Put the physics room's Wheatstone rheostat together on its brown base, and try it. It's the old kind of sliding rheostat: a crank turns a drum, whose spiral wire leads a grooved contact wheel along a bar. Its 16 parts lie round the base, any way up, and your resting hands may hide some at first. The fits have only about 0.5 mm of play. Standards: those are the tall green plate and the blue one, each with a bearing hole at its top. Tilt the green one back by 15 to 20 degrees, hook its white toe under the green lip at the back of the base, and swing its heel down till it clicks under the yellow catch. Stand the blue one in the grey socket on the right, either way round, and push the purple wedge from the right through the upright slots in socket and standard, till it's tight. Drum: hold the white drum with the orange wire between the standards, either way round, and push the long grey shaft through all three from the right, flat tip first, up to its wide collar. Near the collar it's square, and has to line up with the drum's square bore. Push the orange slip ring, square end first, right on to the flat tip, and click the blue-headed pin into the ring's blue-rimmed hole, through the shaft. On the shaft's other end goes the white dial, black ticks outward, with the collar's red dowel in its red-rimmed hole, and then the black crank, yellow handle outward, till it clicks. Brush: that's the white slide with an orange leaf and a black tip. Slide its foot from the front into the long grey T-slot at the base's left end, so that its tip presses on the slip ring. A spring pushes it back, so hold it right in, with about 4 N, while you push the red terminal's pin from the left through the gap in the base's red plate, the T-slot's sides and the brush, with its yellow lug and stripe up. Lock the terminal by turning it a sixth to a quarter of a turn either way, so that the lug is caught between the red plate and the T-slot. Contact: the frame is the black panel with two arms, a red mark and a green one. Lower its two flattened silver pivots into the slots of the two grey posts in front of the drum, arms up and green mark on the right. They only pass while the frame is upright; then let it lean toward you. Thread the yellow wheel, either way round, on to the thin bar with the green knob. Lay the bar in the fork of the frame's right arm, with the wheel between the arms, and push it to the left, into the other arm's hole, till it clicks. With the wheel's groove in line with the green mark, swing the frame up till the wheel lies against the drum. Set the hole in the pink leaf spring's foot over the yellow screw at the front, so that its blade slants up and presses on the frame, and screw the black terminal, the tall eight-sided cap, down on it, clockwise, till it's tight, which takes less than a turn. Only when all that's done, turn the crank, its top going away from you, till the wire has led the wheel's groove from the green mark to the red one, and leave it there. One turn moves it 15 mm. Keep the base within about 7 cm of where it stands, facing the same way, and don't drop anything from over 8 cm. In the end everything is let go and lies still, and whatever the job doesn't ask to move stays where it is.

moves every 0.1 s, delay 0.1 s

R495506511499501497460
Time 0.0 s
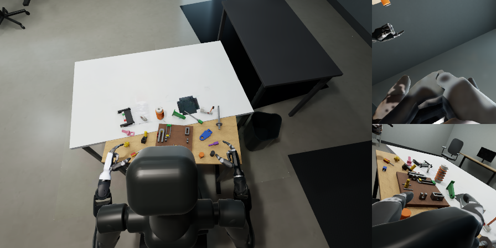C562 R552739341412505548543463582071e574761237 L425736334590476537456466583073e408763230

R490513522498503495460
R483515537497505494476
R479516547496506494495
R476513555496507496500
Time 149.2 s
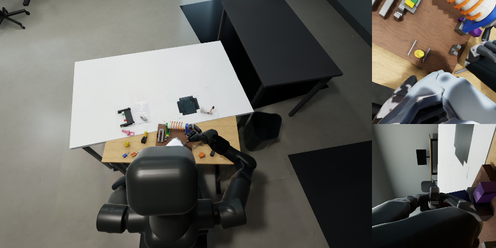C562 R514758387457506590500600493012e581734317 L499753345515593535589472537048e424761296

L559516484510516518500e532483535
L556518492510515518500
L554517495510514517500
L544516497508511513500e531481527
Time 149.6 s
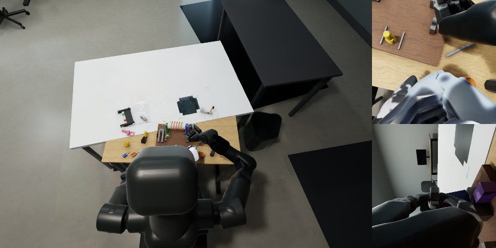C562 R514758387457506590500600493012e581734317 L518762341499590543598493517048e433756305

L536515498506509509500e523480525
L522512502505505505500
L513512505503503503500
L507507502e503494506
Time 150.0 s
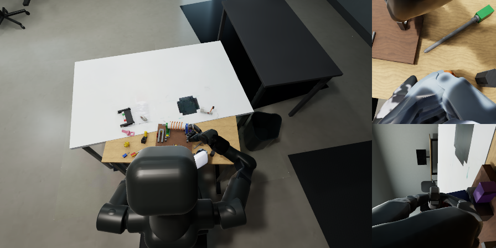C562 R514758387457506590500600493012e581734317 L527769341494588548600501510048e440752311

L504503500e501495506
L502499500
hold
hold
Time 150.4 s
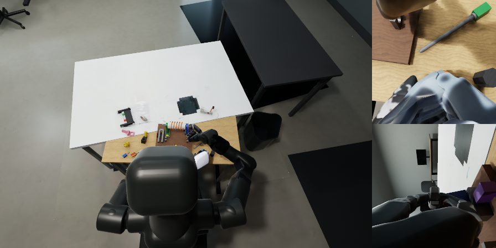C562 R514758387457506590500600493012e581734317 L528769341495587548600501509048e441751312

hold
L504506501
L507513502
L507514502
L506511500500501499500
L504506498
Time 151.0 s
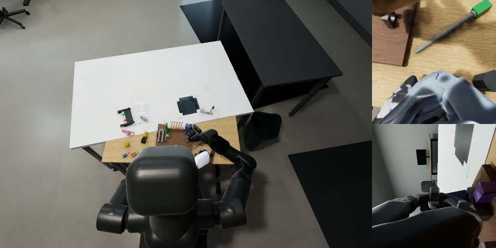C562 R514758387457506590500600493012e581734317 L530773342495587549600501508047e441752312

L502503499e500498502
Le501498503
hold
hold
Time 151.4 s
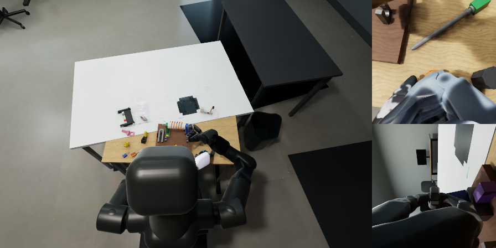C562 R514758387457506590500600493012e581734317 L530774342496587548600501508047e441752312

hold
L500500500500499500460
L500500500500500500460
L500500499500500500477
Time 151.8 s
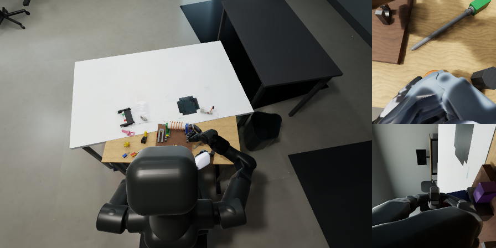C562 R514758387457506590500600493012e581734317 L530774342496587548600501508029e441752312

L500500500500500500477
L500500500500500500476
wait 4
L500491500
L500482501
L493477497498503500490
L486475492497506500490
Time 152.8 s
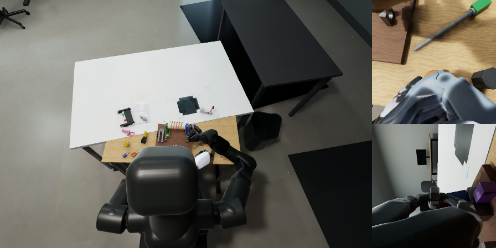C562 R514758387457506590500600493012e581734317 L530772341495588547600501507029e440750313

L466485482494511500490e457481517
L450496475492514500490e435478514
L439490476492513497490
L436482479493510495490
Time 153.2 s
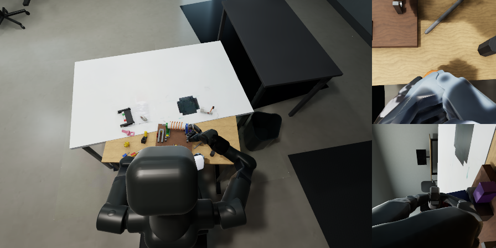C562 R514758387457506590500600493012e581734317 L516766328507594535599498487029e424744317

L446463496497502490490
L455451510501496487490
L467444524504491484490
L474444528506489484490
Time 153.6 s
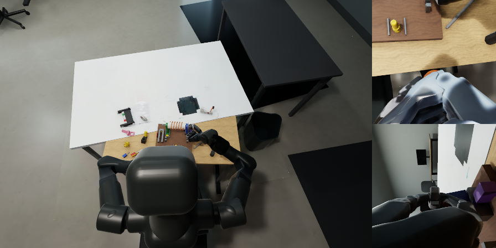C562 R514758387457506590500600493012e581734317 L501748329523591534597480488029e403737315

L478445534506487484490
L480444534506487484490
L479446537504486484490
L477447537503485483490
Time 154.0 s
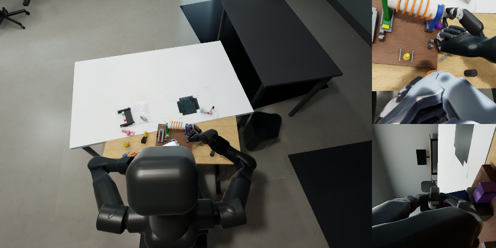C562 R514758387457506590500600493012e581734317 L494727342535582545591459504029e397733313

L473452541501484482490e498508493
L471457543498484481490e504515491
L468474546492484480490
L469487544487486480490
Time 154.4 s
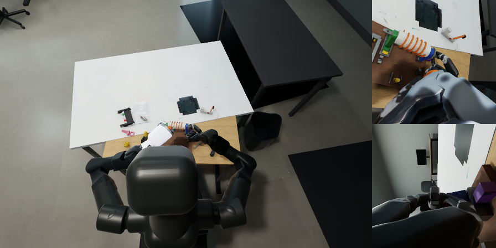C562 R514758387457506590500600493012e581734317 L484711356544573553578440519029e396734312

L468503544484488482490
L469514541482490484490e513527486
L470528537480491485490e518533482
L475538532478493482490
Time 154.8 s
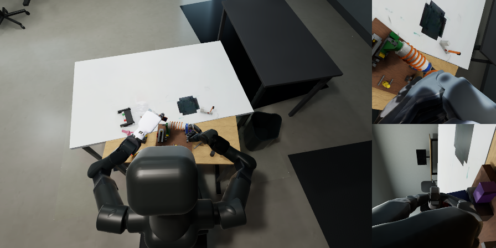C562 R514758387457506590500600493012e581734317 L471711375555571544554430546029e398740308

L478547526477494483490
L477547523478494484490
L478549519479495483490e515525481
L479551516480495482490e517525480
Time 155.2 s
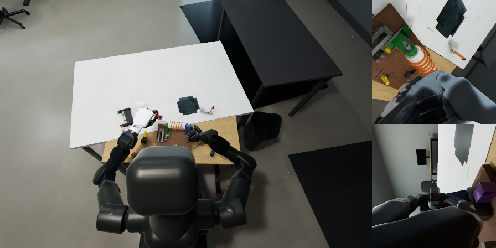C562 R514758387457506590500600493012e581734317 L463728384569568527536437569029e402748301

L482555511480494481490
L483557507480494482490
L487551503482494483490
L490545501484494485490
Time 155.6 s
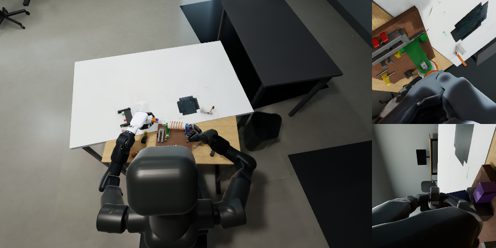C562 R514758387457506590500600493012e581734317 L456747387582554517515450585029e407756295

L500533499489496488490
L507523498493497492490
L513511498497499495490
L515503498e519508498
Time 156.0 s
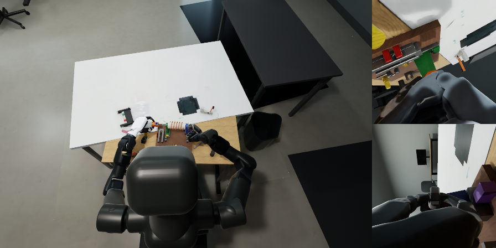C562 R514758387457506590500600493012e581734317 L457756387588546515506458591029e411759292

L510499499e514505500
L506499499
L502499499
hold
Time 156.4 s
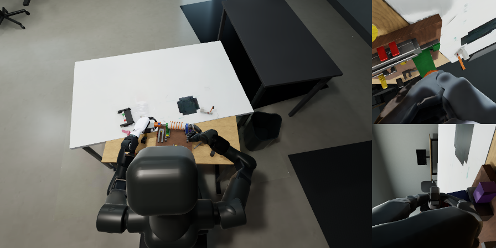C562 R514758387457506590500600493012e581734317 L459756387588545515506458591029e415761292

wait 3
L499500499499499499490
L498501499499497497490
L502501499499498498490
L506501499
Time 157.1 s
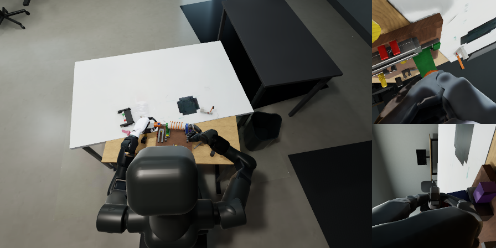C562 R514758387457506590500600493012e581734317 L459756387589543516503459591029e416761291

L505499499
L506498500e512504499
L508498500501500499490e514504499
L508498499
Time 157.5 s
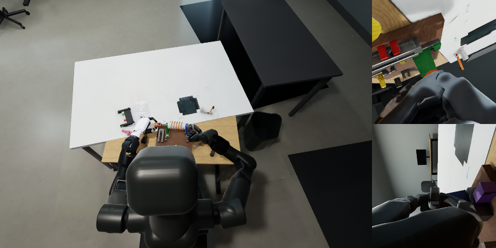C562 R514758387457506590500600493012e581734317 L461756387589543517503459591029e418762291

L507499499
L507500499
L507500500
L508500500
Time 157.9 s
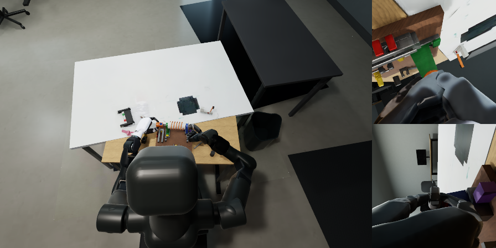C562 R514758388457506590500600493012e581734317 L463755387589542517503458591029e421763291

L510500499e514503500
L511500499e516504500
L513500499
L500500500500500500490
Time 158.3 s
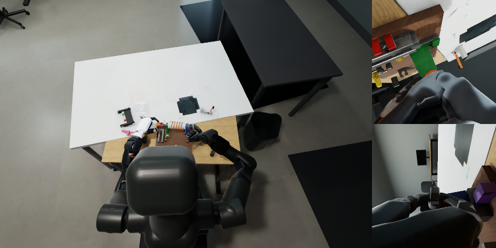C562 R514758388458506590500600493012e581734317 L463755387588543519501458591029e423764290

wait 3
L503500499
L506500498500502499490
L506499497503502499490
L507498496506502499490
L507500496507502499490
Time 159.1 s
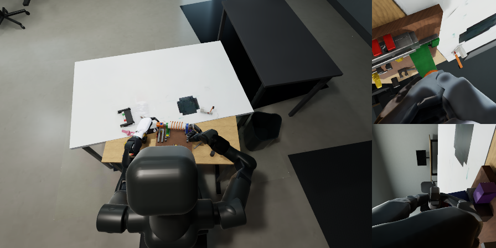C562 R514759388458506590500600493012e581734317 L463755386589542520502455589029e424764290

L506502495506502499490
L507504496505501499490
L507505498504501499490
L507504500
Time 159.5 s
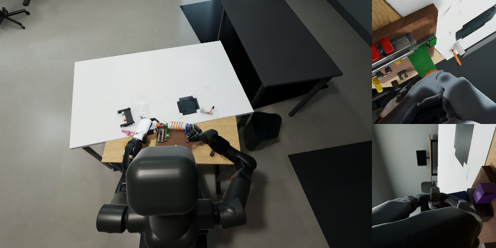C562 R514758388458506591500600494012e581734317 L463756386589540523501448585029e424765288

L507503501
L507499502499502500490
L507499502497501500490
L507498500494501500490
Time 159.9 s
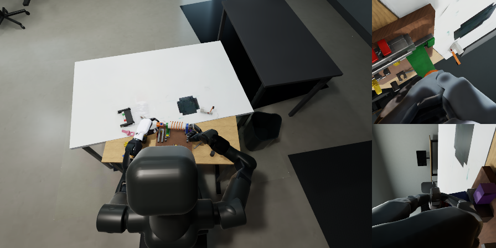C562 R514758388458506591500600494012e581734317 L463756387589540522502448585029e424765288

L507496498493501500490
L505496497493501500490
L502497497493501500490
L501500497493501500490
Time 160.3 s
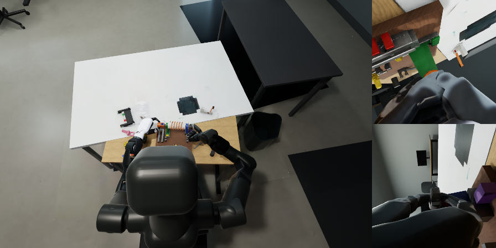C562 R514758388458506591500600494012e581734317 L465755386589542518502458591029e424764290

L502502497493501500490
L502502498493501500490e510499505
L503503500493501500490e512499506
L504503502494501500490
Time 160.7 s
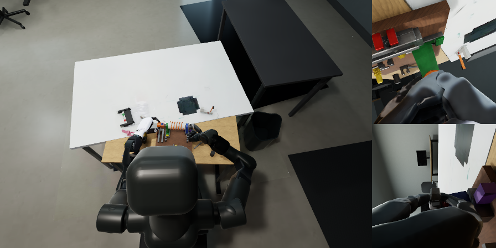C562 R514758388458506591500600494011e581734317 L465755386589544514503465594029e425763293

L503501504495500500490
L502499504497500500490
L502498503e512499505
L502497501500500499490e514501501
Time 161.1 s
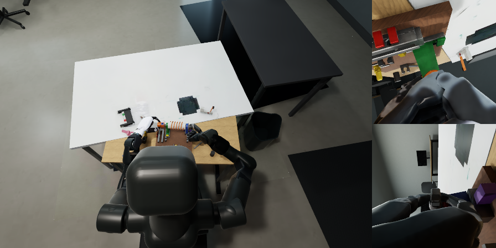C562 R514758388458506591500600494011e581734317 L465755387588545511504469595029e427763294

L503496499502500498490
L503497497504500498490
L502499495506500499490
L502501497507500499490
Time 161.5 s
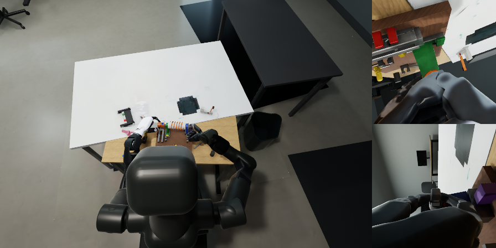C562 R514758388458506591500600494011e581734317 L465755386589545513504465594029e430764293

L502502500508500498490
L501503500505500499490
L501502500
hold
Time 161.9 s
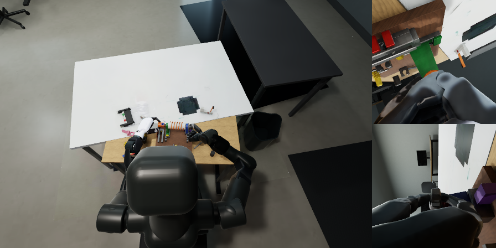C562 R514758388458506591500600494011e581734317 L465755386589543516504459591029e430765291

hold
L503500500
L506500499
L508500499
L508500499
L509501499
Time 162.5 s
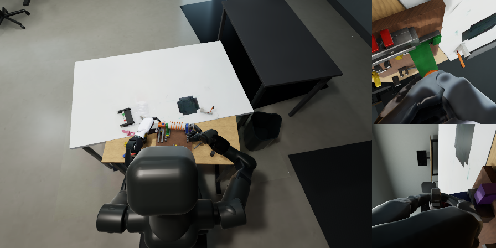C562 R514758388458506591500600494011e581734317 L467755386589543517503458591029e431765291

L509500499
L508500499
L507500499
L507500498
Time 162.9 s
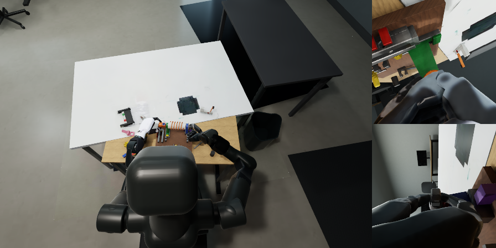C562 R514758388458506591500600494011e581734317 L467755386589543517503458591029e432765291

L507500498
L507501499
L506500499
L506501499
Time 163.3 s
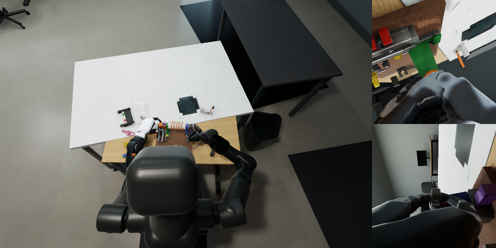C562 R514758388458506591500600494011e581734317 L467755386589543518502458591029e432765290

L506501498
L506501498
L506501498
L505500499
L505500499
L506499498
L507498497
L506500496
L506502496
L506503497
L507502499
L507502500
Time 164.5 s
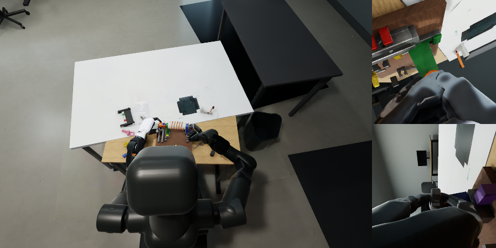C562 R514758388458506591500600494011e581734317 L467755386589543518502458591029e432765290

L507501501
L507500501
L507500501
L506498500
